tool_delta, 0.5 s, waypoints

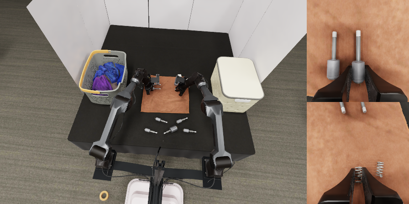R 183 1011 734, -47 86 21, 29 -7 95, 11. L -8 1012 742, 29 94 15, -2 17 -99, 21. Camera 1031, 0 85 52, 100 0 0

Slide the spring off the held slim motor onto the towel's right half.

R501500498500500500515 L501500495501500499515
